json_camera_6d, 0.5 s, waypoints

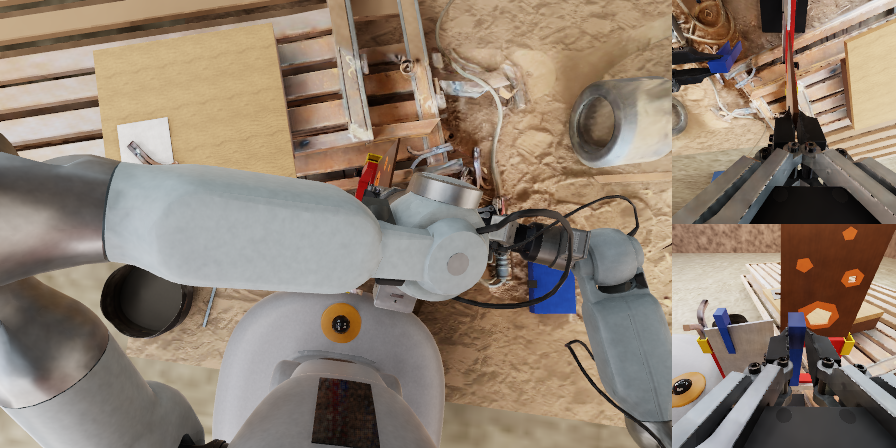R 164 -10 727, -95 -22 23, 24 -97 7, 14. L 80 -46 639, 0 -23 97, -97 -25 -6, 4. Camera 1233, 0 -8 -100
{"right": {"position": [0.164, -0.010, 0.727], "rotation": [-0.202, -0.125, -0.971, 0.241, -0.968, 0.075], "gripper": 0.014}, "left": {"position": [0.080, -0.046, 0.639], "rotation": [-0.253, 0.943, 0.219, -0.968, -0.245, -0.060], "gripper": 0.004}}

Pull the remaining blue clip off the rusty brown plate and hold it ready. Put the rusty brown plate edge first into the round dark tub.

{"right": {"position": [0.162, -0.008, 0.727], "rotation": [-0.200, -0.126, -0.972, 0.238, -0.968, 0.077], "gripper": 0.000}, "left": {"position": [0.031, -0.058, 0.623], "rotation": [-0.195, 0.958, 0.208, -0.981, -0.194, -0.026], "gripper": 0.000}}
